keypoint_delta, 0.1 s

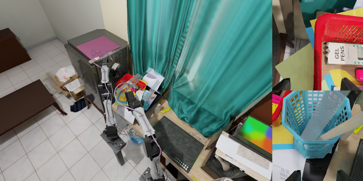R 26 879 597, 28 69 66, 94 -6 -34, 30. L -173 937 963, 52 72 45, 77 -18 -61, 42. Camera 1264, 0 78 63, 100 0 0

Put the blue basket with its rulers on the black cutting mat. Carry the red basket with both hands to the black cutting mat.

R487507533505488509497488513 L498503501504496496512499492
